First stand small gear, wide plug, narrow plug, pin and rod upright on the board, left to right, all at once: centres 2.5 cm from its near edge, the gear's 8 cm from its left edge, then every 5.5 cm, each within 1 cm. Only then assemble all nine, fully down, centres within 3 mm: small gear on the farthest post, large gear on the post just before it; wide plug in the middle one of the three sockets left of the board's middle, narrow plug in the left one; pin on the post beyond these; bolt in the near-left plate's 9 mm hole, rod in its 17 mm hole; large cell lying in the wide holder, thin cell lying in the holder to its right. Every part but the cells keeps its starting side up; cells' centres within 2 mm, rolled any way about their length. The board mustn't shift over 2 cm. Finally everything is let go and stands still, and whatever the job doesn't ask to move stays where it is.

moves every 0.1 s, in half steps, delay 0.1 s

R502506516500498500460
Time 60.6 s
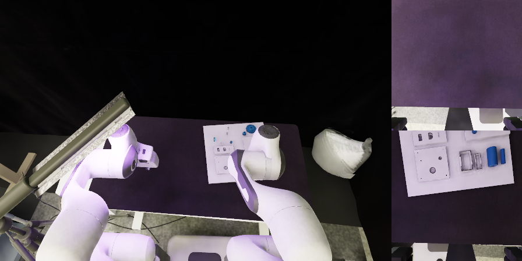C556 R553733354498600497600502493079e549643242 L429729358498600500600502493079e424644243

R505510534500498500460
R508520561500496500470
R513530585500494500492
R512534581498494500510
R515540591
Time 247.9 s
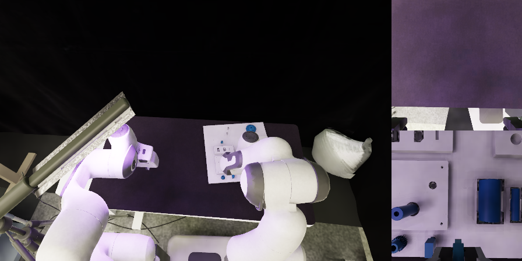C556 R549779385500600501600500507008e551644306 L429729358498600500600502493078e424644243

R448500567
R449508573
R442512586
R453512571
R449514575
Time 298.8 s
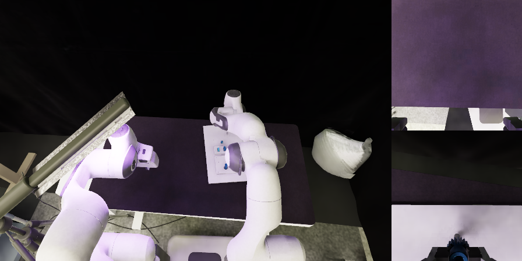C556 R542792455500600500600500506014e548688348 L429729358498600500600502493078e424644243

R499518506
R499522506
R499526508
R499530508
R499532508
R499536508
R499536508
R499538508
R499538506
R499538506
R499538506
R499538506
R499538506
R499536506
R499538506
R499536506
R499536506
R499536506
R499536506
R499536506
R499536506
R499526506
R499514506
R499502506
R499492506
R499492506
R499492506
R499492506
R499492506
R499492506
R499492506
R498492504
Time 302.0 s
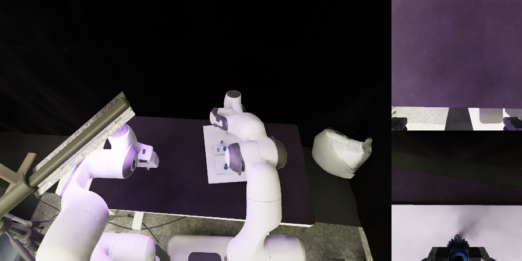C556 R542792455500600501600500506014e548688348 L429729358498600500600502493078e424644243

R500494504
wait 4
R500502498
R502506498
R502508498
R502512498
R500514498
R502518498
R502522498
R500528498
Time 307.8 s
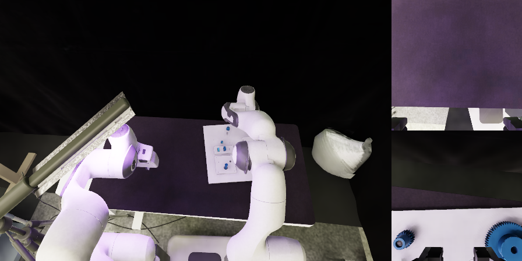C556 R561786458501600503600499503026e555686347 L429729358498600500600502493078e424644243

R562500478496494504500
R556504478496496504525
R546508481496496504525
R538510482496496504515
R533512485496496504500
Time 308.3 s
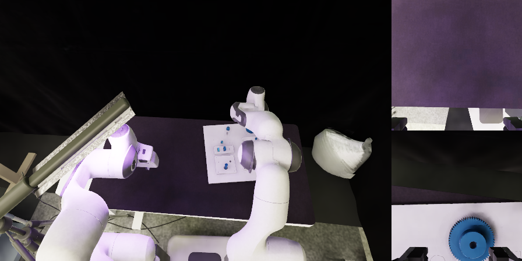C556 R574786456502600502600498503052e560686347 L429729358498600500600502493078e424644243

R527514487496494504500
R517514488496494504500
R507520489496496504500
R501524492496496504500
R499528492496496504500
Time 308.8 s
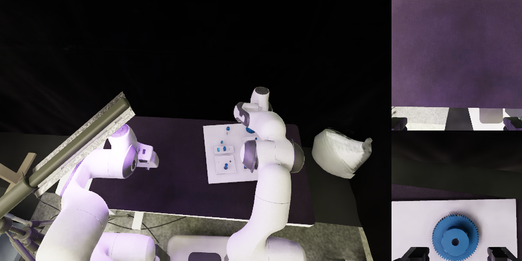C556 R578786455502600502600498504050e562686347 L429729358498600500600502493078e424644243

R499532494496496504500
R500532496498496504500
R500526498498496504500
R500520500
R500514502
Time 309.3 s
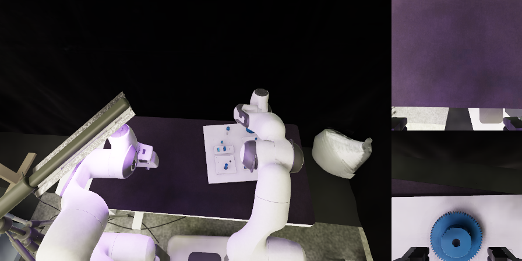C556 R578790454501600500600499504050e562687347 L429729358498600500600502493078e424644243

R500510504
R500510504500496504500
R500510504500496504500
R500510504
R500510504
R500510504500496504500
R500510504
R502508504
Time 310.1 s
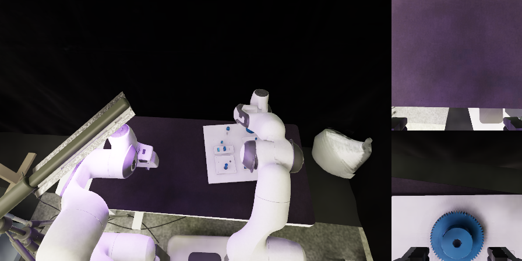C556 R578791454500600500600500505050e562688347 L429729358498600500600502493078e424644243

R502504504
hold
hold
hold
hold
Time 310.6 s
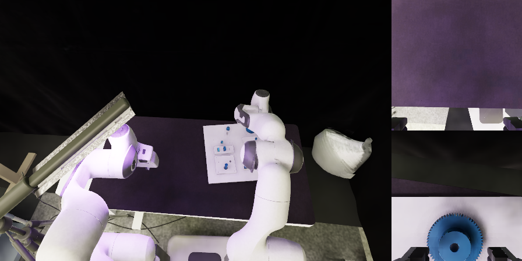C556 R579791455500600500600500505050e562689348 L429729358498600500600502493078e424644243

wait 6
R496506498
R496512498
R496518498
R496524498
R498524500
R498522502
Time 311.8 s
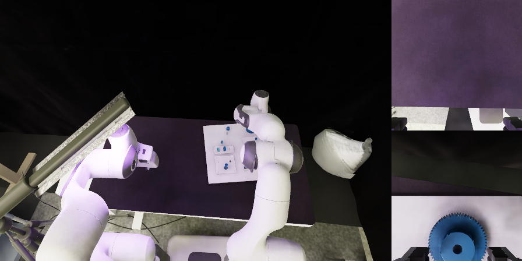C556 R578793454499600499600501506050e562690348 L429729358498600500600502493078e424644243

R500520504
R501518508
R501516508
R501512508
R501508508
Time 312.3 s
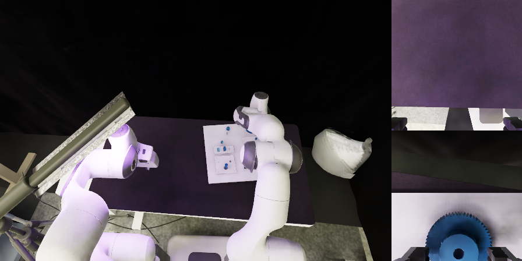C556 R578796453499600498600501506050e562691349 L429729358498600500600502493078e424644243

R501506508
R501504508
R501504508
R501504506
R500504504
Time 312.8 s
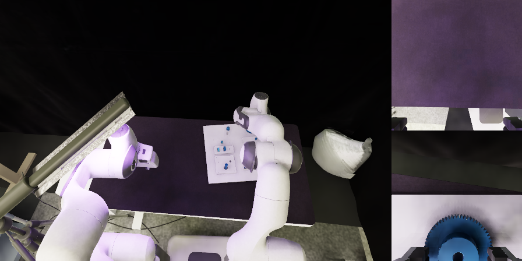C556 R578797454499600500600501506050e562692349 L429729358498600500600502493078e424644243

hold
hold
hold
hold
hold
R500500500500500500460
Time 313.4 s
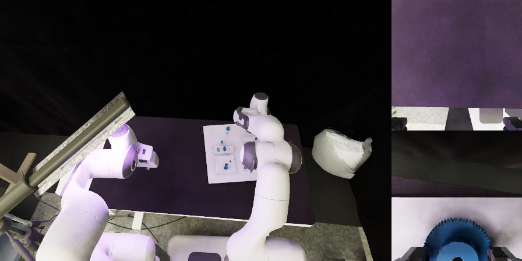C556 R578797455499600500600501506050e562692349 L429729358498600500600502493078e424644243

R500500500500500500460
R500500500500500500464
R500500500500500500468
R500500500500500500468
R500500500500500500468
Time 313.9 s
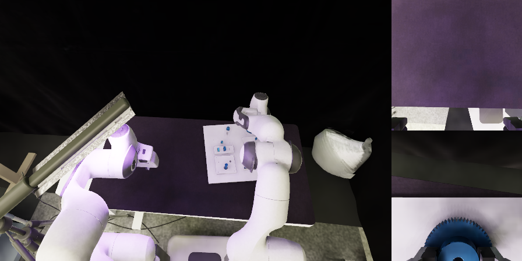C556 R578797455499600500600501506033e562692349 L429729358498600500600502493078e424644243

R500488500
R500478500
R500460498
R500442496
R499448492
R497456488
R496472482
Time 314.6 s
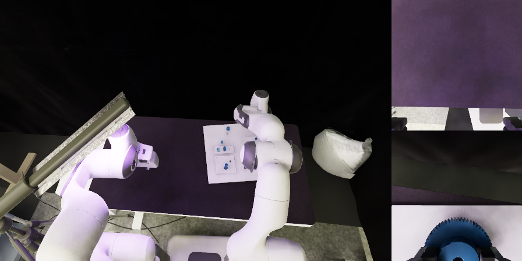C556 R578792457500600504600500506033e562691348 L429729358498600500600502493078e424644243

R496482478494500501490
R496486476492500501490
R496486476492500501490
R496486476492500501490
R496486476492500501490
R496486476492500501490
R496486478494500501490
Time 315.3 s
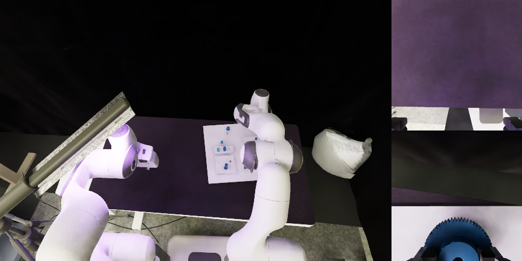C556 R578791457500600502600500506033e562690348 L429729358498600500600502493078e424644243

R496488482
R497492486
R499496490
R499498490
R499500494
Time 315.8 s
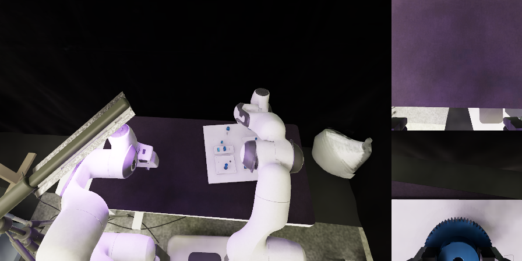C556 R578789455500600501600500506033e562688347 L429729358498600500600502493078e424644243

R500500496
hold
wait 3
R492484497
R483472494500504500490
R457466488
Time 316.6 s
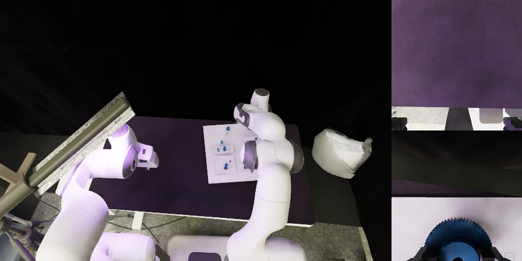C556 R577789455500600501600500505033e561686347 L429729358498600500600502493078e424644243

R432464483500504500490
R436472482
R426484479500504500490
R423492478
R417498476
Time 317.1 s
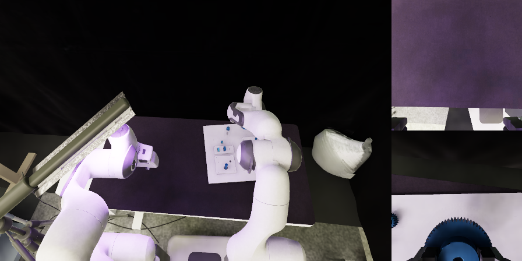C556 R565784452499600500600501503033e556681345 L429729358498600500600502493078e424644243

R438500484
R436502486504502500490
R435504488506504499490
R431504489506504499490
R441504492506502499490
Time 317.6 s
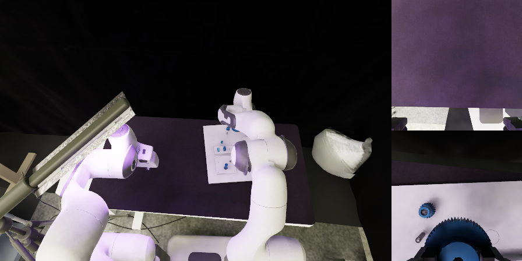C556 R552784448499600498600501501033e552678343 L429729358498600500600502493078e424644243

R449510493506502499490
R462516498506502499490
R470520499508502499490
R474522503508502499490
R478518504508502499490
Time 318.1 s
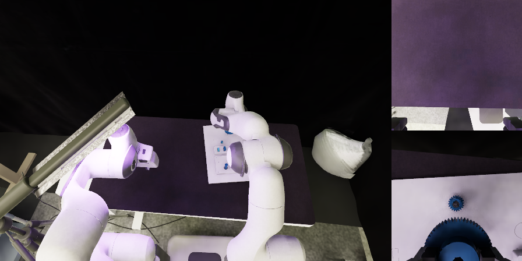C556 R542785445499600498600501500033e548676342 L429729358498600500600502493078e424644243

R487520507506502499490
R493520511506500499490
R499524514506500499490
R502528516508500499490
R502532518508500499490
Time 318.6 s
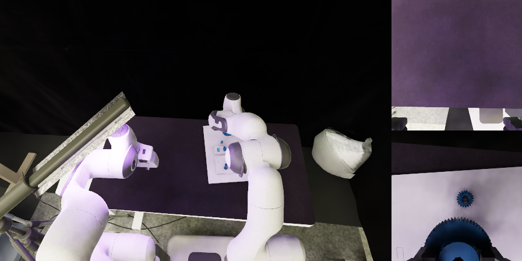C556 R540787444499600497600501499033e547676342 L429729358498600500600502493078e424644243

R502530518508500499490
R502526520506500499490
R502520520506500499490
R502518522508500499490
R502516522508498499490
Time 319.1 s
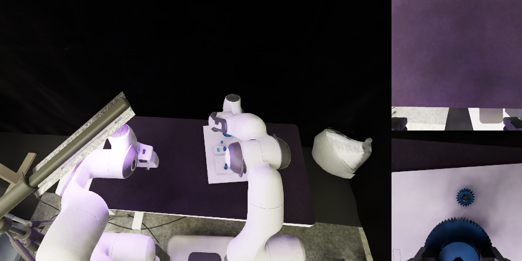C556 R540789444499600498600501499033e547677343 L429729358498600500600502493078e424644243

R502516522508498499490
R502516522506498499490
R502516520506498499490
R502516520506498499490
R502516520506498499490
R502516520506498499490
R502516520506498499490
R502516520506498499490
R502512518
R502508516
R503502514
R503500514
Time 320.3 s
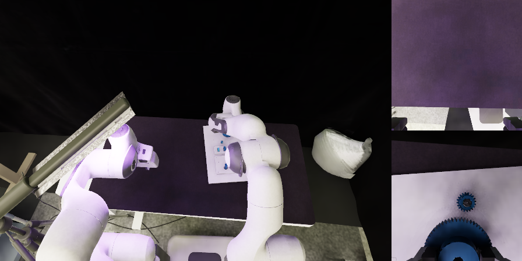C556 R540791445499600500600501499033e547678344 L429729358498600500600502493078e424644243

R503500512
R503500512
R503500512
R503500512
R503500512
R503500510
R503502508
R502502504
hold
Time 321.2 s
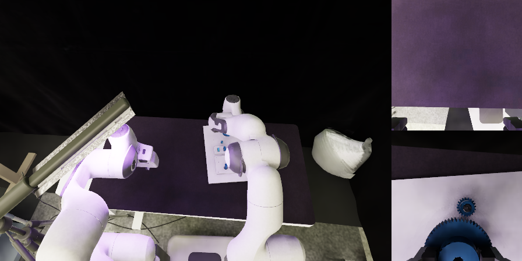C556 R540791446499600501600501499033e547679344 L429729358498600500600502493078e424644243

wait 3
R502502500
R502506498
R502508498
R502510500
R502510500
R502510500
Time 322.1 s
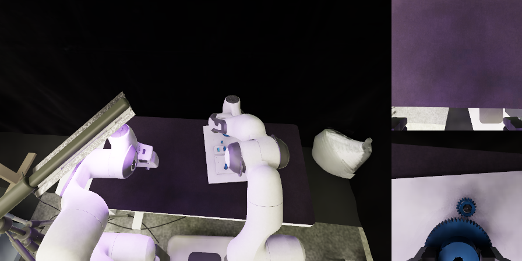C556 R540792446500600500600500499033e547680344 L429729358498600500600502493078e424644243

R502512502500496500490
R502514502500494500490
R500514500500490500490
R500514500500490500490
R500512502500490500490
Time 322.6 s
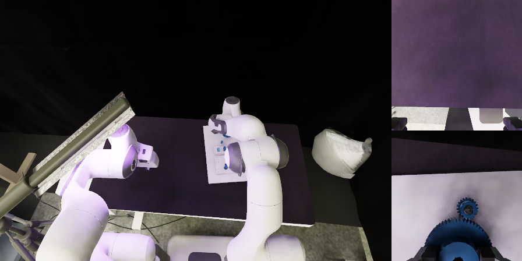C556 R540794446500600500600500502033e547681345 L429729358498600500600502493078e424644243

R500510502500490500490
R500508500500488502490
R500510500500486502490
R500508500500490502490
R500508500500494502490
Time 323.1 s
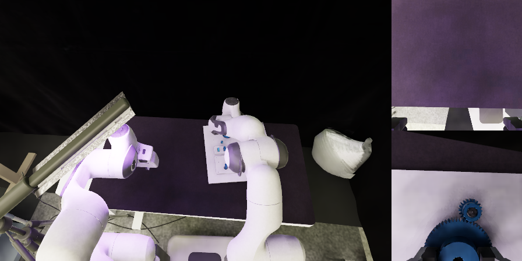C556 R540796446500600500599499510033e547682346 L429729358498600500600502493078e424644243

R500506500
R500504500
hold
hold
hold
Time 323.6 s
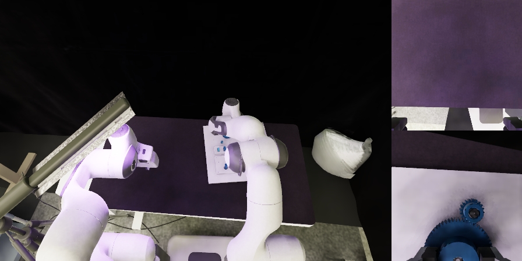C556 R540797446500600500599500511033e547682346 L429729358498600500600502493078e424644243

hold
hold
hold
hold
R500500500500500500514
R500500500500500500512
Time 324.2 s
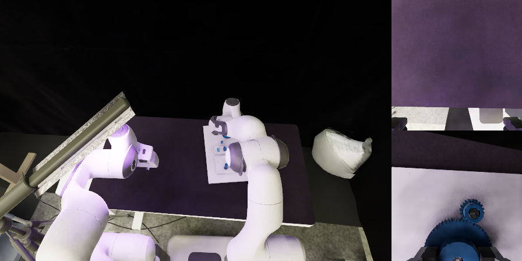C556 R540797446500600500599500511033e548682346 L429729358498600500600502493078e424644243

R500500500500500500512
hold
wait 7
R498484500
R498468500
R512440495
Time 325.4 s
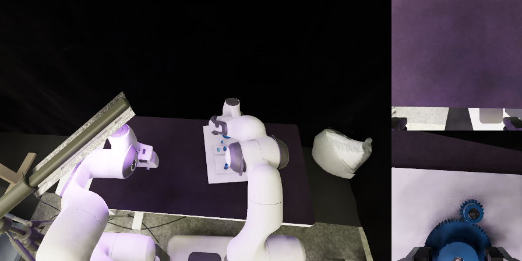C556 R540796447499600501599500511044e548682345 L429729358498600500600502493078e424644243

R525416487
R554418475
R576428458496502498500
R591446443494504499500
R596466434492504499500
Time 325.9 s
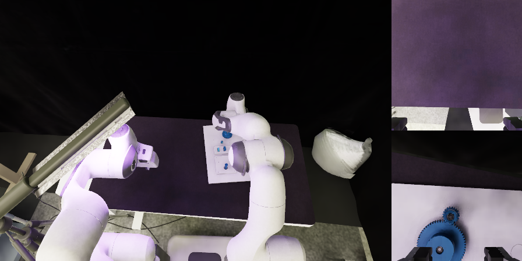C556 R549786448500600504599500511044e551677343 L429729358498600500600502493078e424644243

R596478432492504501500
R594484434494504501500
R592486436494504501500
R590486439496506500500
R583486443
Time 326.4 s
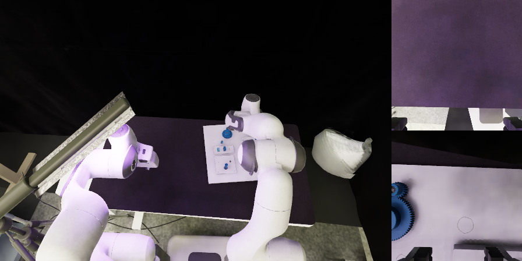C556 R565786442500600501600500509044e557673340 L429729358498600500600502493078e424644243

R557486452
R546490457500504502485
R536494460500504502485
R532496463
R530496463500504502508
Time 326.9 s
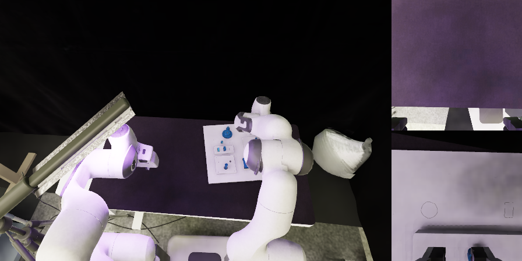C556 R578787438501600501600499508029e562672338 L429729358498600500600502493078e424644243

R527496465
R517492470
R507496473
R500500476
R498504478
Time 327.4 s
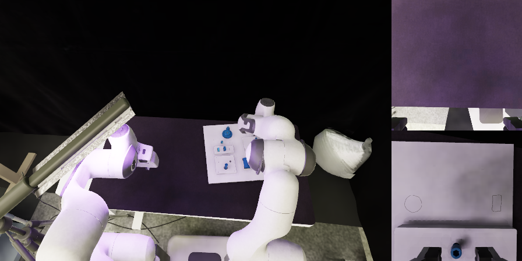C556 R582788436501600501600499507029e563672338 L429729358498600500600502493078e424644243

R498508478
R498510480
R498508482
R498506484
R499504486
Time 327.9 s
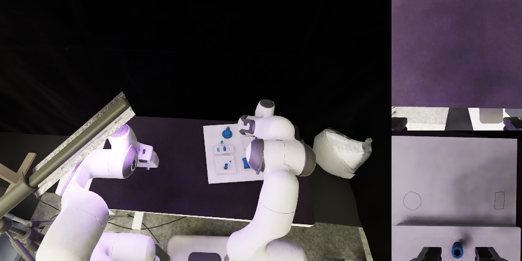C556 R582789435501600501600499507029e564672338 L429729358498600500600502493078e424644243

R501502486
R501500488
R501498490
R499498490
R499498490
R499498490
R499498490
R499498490
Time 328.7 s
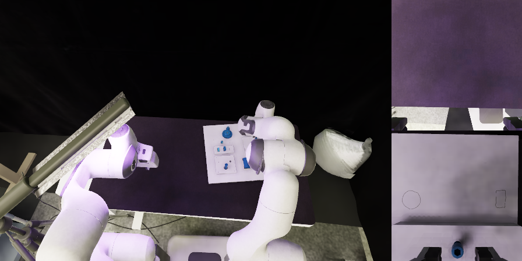C556 R582790435501600501600499507029e564672338 L429729358498600500600502493078e424644243

R499496490
R499494492
R497492494
R496492496
R496492496
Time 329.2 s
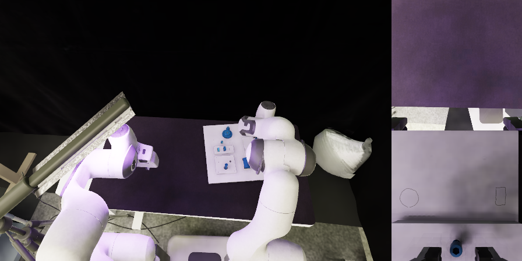C556 R582791434500600501600500506029e564672338 L429729358498600500600502493078e424644243

R496492496
R498492496
R499492494
R499492494
R500494496
R498496496
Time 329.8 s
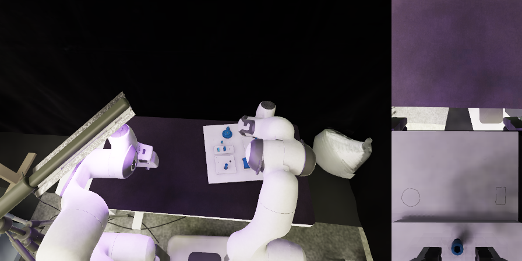C556 R582790434500600501600500506029e563671338 L429729358498600500600502493078e424644243

R498496498
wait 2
R500504498
R500512498
R500518498
R500522500
R500524502
R500526504
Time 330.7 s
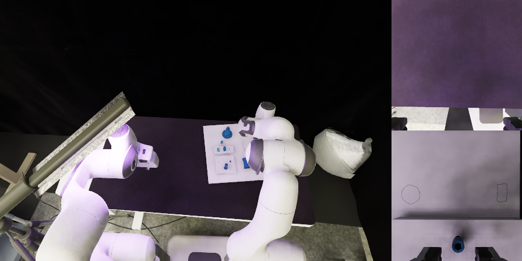C556 R582791433500600501600500506029e563671338 L429729358498600500600502493078e424644243

R501530506
R501530508
R501528510
R501524510
R501518510
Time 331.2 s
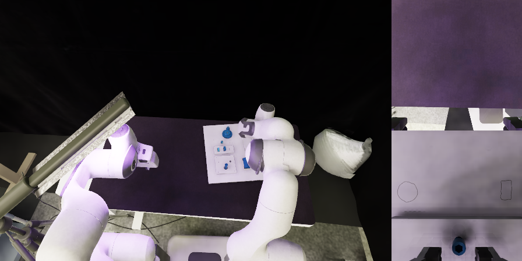C556 R582793432500600501600500506029e563672339 L429729358498600500600502493078e424644243

R501516512
R501514512
R501514512
R501514512
R501514512
R501514512
R501512512
R501508510
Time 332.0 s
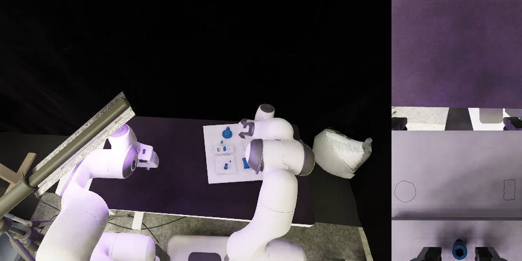C556 R581795432500600501600500506029e563673339 L429729358498600500600502493078e424644243

R501502508
R500498504
R500496502
R500496502
hold
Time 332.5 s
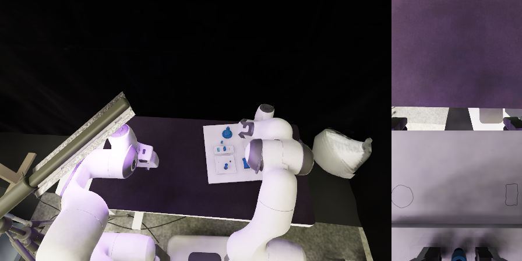C556 R581796434500600501600500506029e563674340 L429729358498600500600502493078e424644243

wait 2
R500496498
R500496498
R500496498
R500496498
R500496498498502502471
R500496498498502502471
R500498498498502500485
R502498496498500500489
R500498496498500500489
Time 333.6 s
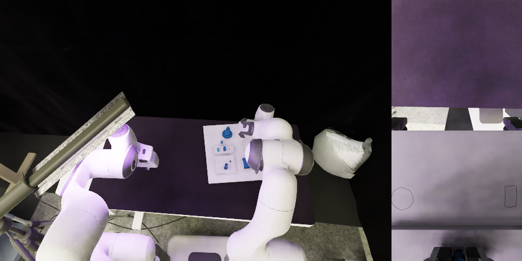C556 R582795434500600501600500505011e563674340 L429729358498600500600502493078e424644243

R500498496498500500489
R500490496
R500482496
R500476496
R500468496
R500450496
R500432496
R500436496
R499446494
R499462490
R498478484
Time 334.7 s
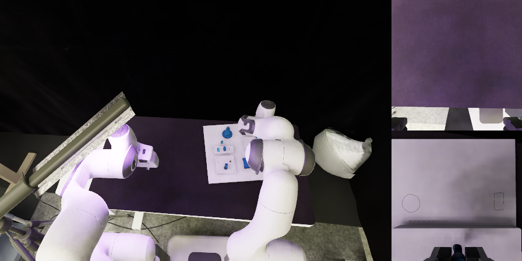C556 R582788436500600503600500505011e563672338 L429729358498600500600502493078e424644243

R498486480
R496488480494500501490
R498488482
R498488484
R498488484
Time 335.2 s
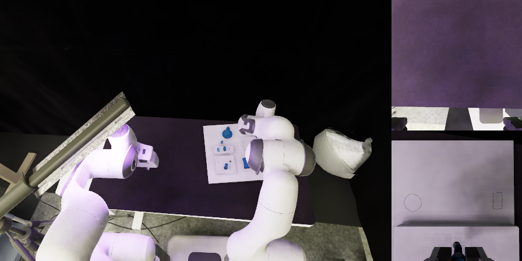C556 R582788435500600502600500505011e563671338 L429729358498600500600502493078e424644243

R498488484
R498488484
R498488484
R499488486
R499490488
R499494490
R499498492
